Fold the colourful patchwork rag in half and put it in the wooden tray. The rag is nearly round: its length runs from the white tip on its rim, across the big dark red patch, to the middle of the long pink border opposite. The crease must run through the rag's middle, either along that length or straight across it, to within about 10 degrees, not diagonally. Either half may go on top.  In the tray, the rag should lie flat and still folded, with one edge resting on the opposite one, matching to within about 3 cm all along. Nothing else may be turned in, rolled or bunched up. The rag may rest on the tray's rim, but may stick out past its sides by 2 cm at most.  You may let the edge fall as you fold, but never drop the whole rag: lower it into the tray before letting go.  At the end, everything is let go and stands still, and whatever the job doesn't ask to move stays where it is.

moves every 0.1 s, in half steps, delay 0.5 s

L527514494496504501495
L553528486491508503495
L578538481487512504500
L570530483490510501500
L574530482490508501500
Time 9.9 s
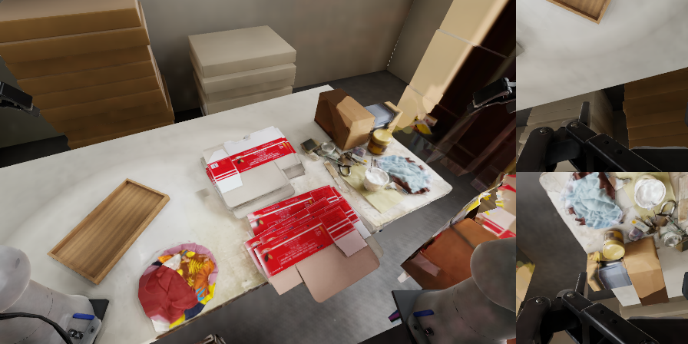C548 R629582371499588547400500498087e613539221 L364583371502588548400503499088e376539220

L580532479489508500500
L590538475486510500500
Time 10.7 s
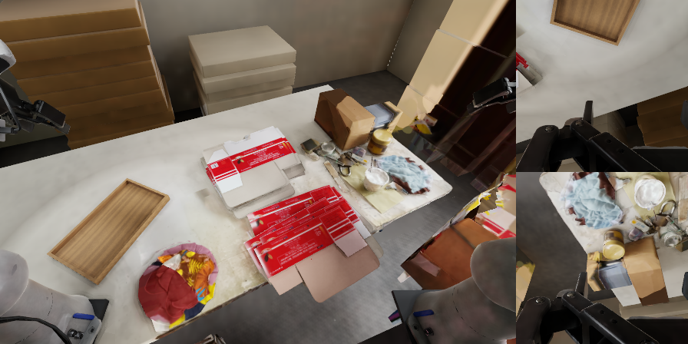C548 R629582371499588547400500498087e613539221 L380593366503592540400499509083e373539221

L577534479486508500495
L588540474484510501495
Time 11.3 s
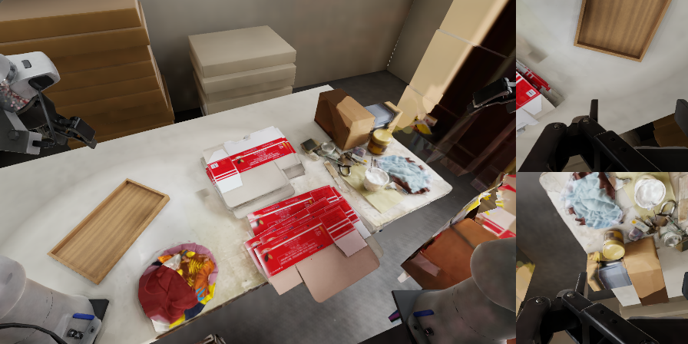C548 R629582371499588547400500498087e613539221 L396601362503595531402498517068e369535224

L589542463483510502496
L590544458483512502500
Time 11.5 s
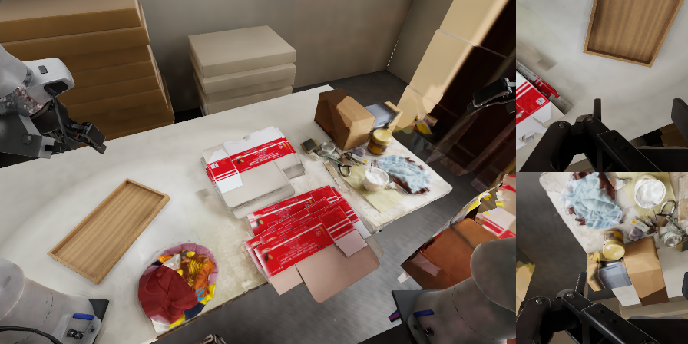C548 R629582371499588547400500498087e613539221 L401604361503596528402497520068e368534226

L589544460483512502500
L587544458484510501500
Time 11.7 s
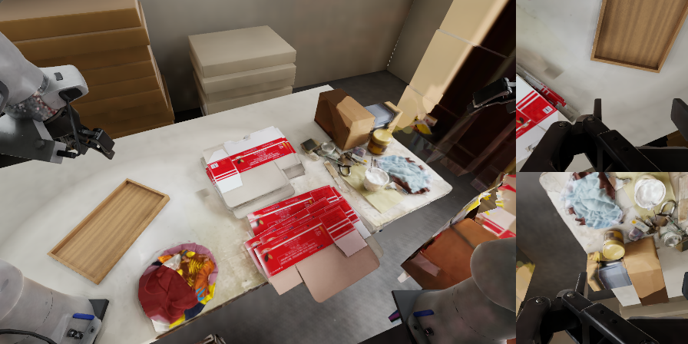C548 R629582371499588547400500498087e613539221 L404606359503597526402497522063e368532228

L586542457486510502500
L583542457487508501500
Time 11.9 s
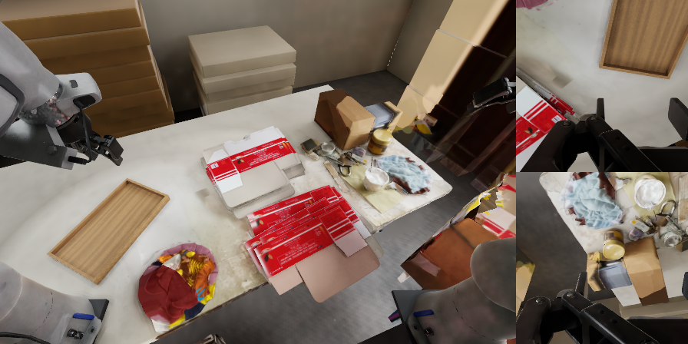C548 R629582371499588547400500498087e613539221 L411610356502598521403497526061e367530231

L582544452487508501494
L580544448487508501494
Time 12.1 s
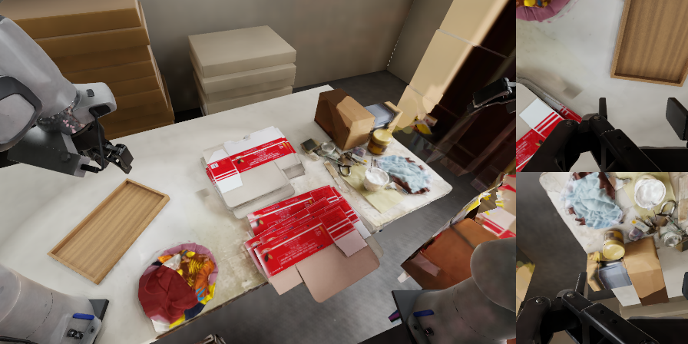C548 R629582371499588547400500498087e613539221 L415613353502598518404496529059e366528233

L579544447487508501495
L576546444490508501500
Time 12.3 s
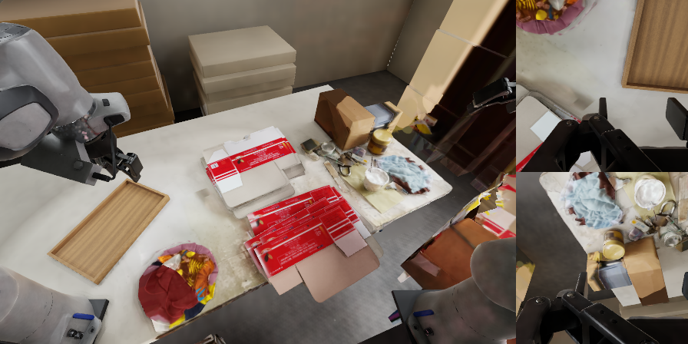C548 R629582371499588547400500498087e613539221 L421618349501599513405496532059e366526236

L575546440490508501500
L572548437490508501500
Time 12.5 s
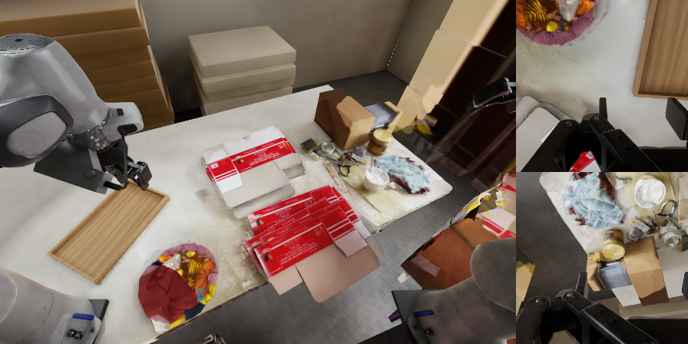C548 R629582371499588547400500498087e613539221 L425620346500599511406497534058e366524239

L569548434489508500495
L567550431489508500495
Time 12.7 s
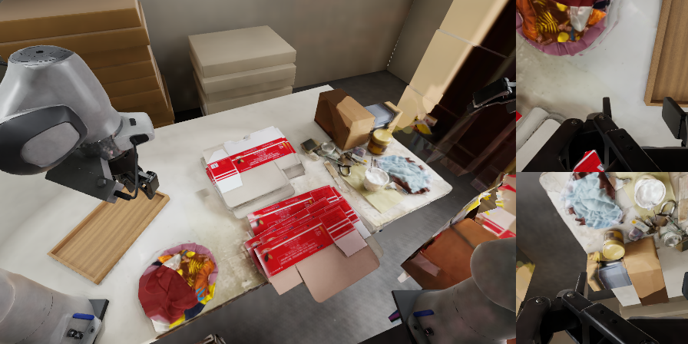C548 R629582371499588547400500498087e613539221 L429624342499600507407497537053e366523241

L564550428489508500495
L549536447492504500500
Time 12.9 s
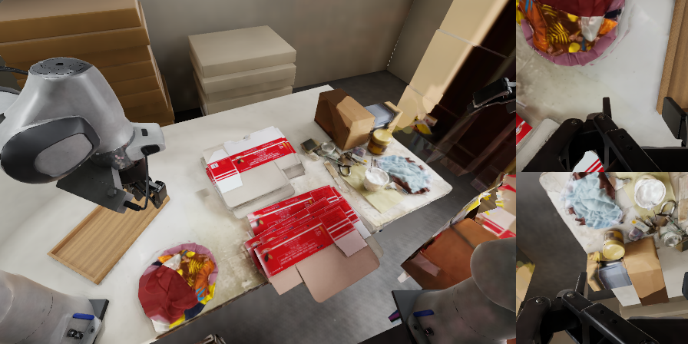C548 R629582371499588547400500498087e613539221 L433628338499600505408497540053e367521244

L549536447492504500500
L551538443492506500500e530484535
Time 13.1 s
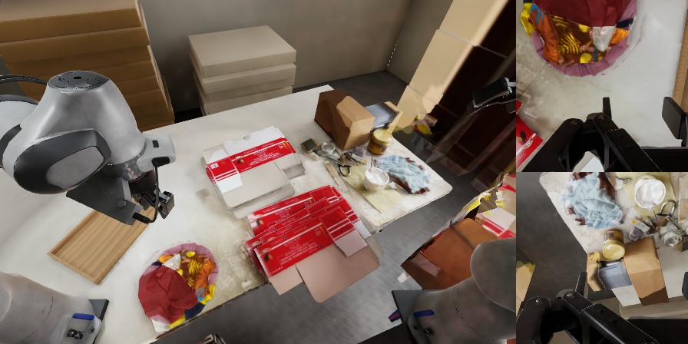C548 R629582371499588547400500498087e613539221 L438631333498600502409497542053e367520247

L560544432490506501500e539482541
L551534446492504500500
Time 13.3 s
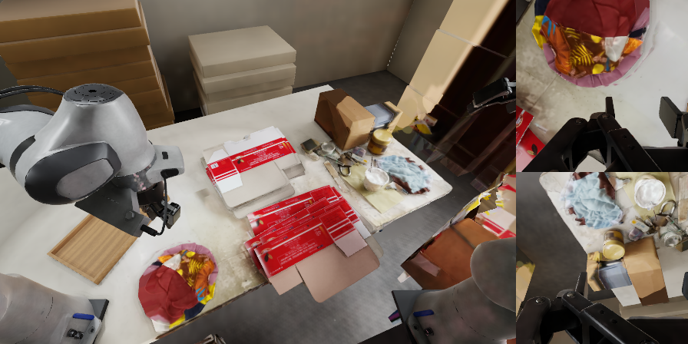C548 R629582371499588547400500498087e613539221 L441635327497600499411498545048e368518250

L552536445492506500495
L555538442492506500495
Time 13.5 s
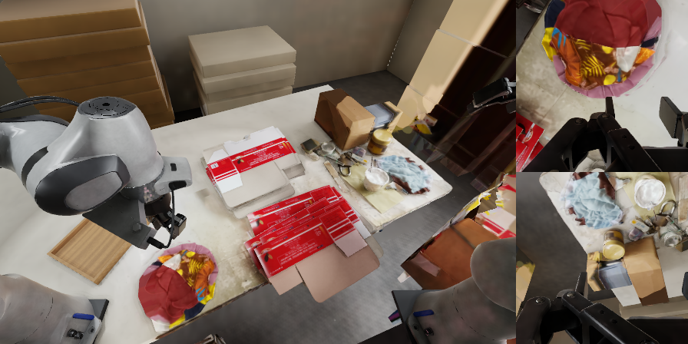C548 R629582371499588547400500498087e613539221 L443638324496600497411498546048e369517252

L557542435490506498500
L551536443492504500500
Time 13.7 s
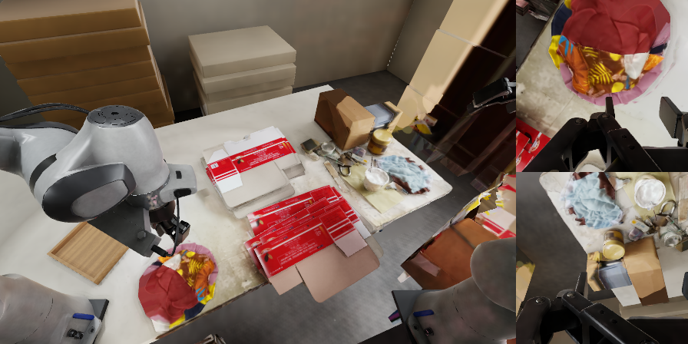C548 R629582371499588547400500498087e613539221 L446641319496600495412499548048e371516254

L547532447492504500500
L545526454492502500500
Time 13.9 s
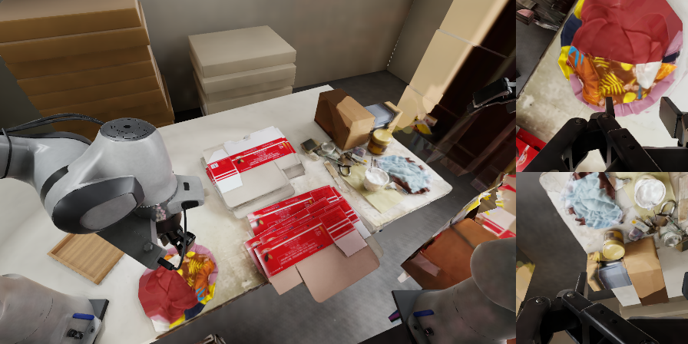C548 R629582371499588547400500498087e613539221 L448644316495600493413499550047e373515256

L542524457493502498500
L541520461494500497500
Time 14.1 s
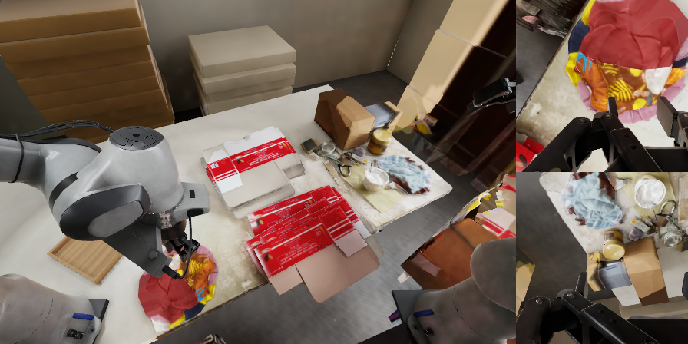C548 R629582371499588547400500498087e613539221 L451647312494599491415499552043e376514259

L535518467496500498500
L530514471
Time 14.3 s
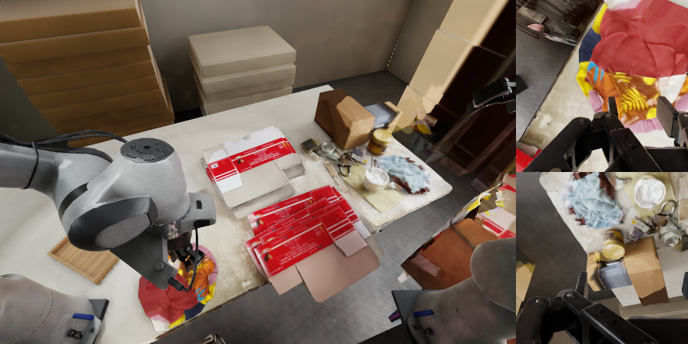C548 R629582371499588547400500498087e613539221 L453649308493599489416500554043e378513262

L529510475497500497500
L527508477
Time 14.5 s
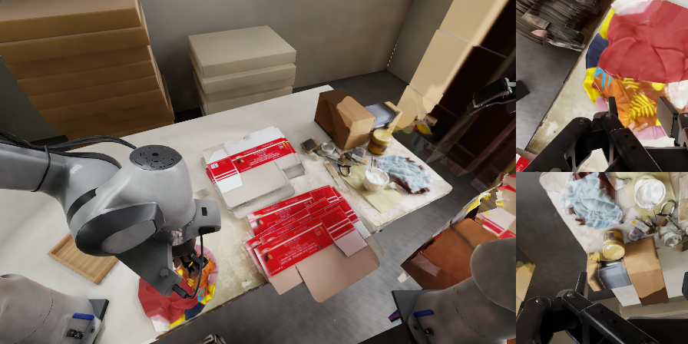C548 R629582371499588547400500498087e613539221 L455651305492599488416500555043e380513265

L527508477497500497500
L527508477
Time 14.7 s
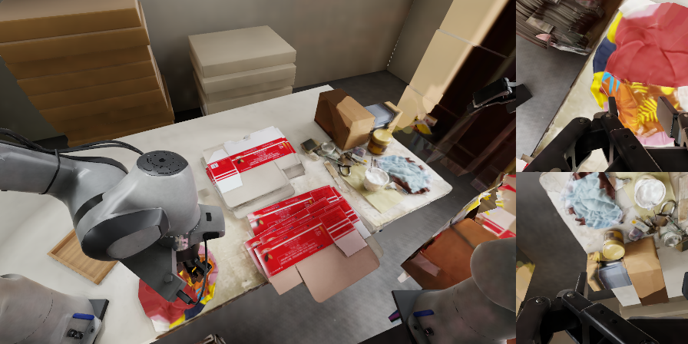C548 R629582371499588547400500498087e613539221 L456653303492599487417501555043e382512267

L523506481
L522504485
